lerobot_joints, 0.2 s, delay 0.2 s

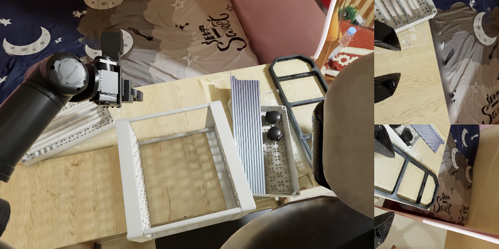R joints 4 -7 -47 -129 33 48 94, 367 -444 192, 73 32 -60, 37 -93 -4, 92. L joints -61 53 -65 -92 108 55 43, 536 246 106, 43 -9 -90, -22 -98 -1, 40. Camera 82 159 767, 44 -10 -89, -21 -98 0
{"right_j1.pos": 4.4, "right_j2.pos": -7.2, "right_j3.pos": -46.8, "right_j4.pos": -128.5, "right_j5.pos": 32.6, "right_j6.pos": 48.1, "right_j7.pos": 94.0, "right_grip.pos": 100, "left_j1.pos": -60.9, "left_j2.pos": 53.2, "left_j3.pos": -64.8, "left_j4.pos": -91.9, "left_j5.pos": 108.0, "left_j6.pos": 54.6, "left_j7.pos": 42.9, "left_grip.pos": 43}

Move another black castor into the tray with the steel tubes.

{"right_j1.pos": 4.4, "right_j2.pos": -7.2, "right_j3.pos": -46.8, "right_j4.pos": -128.5, "right_j5.pos": 32.6, "right_j6.pos": 48.1, "right_j7.pos": 94.0, "right_grip.pos": 100, "left_j1.pos": -56.9, "left_j2.pos": 59.5, "left_j3.pos": -59.7, "left_j4.pos": -91.5, "left_j5.pos": 103.3, "left_j6.pos": 55.2, "left_j7.pos": 36.1, "left_grip.pos": 44}
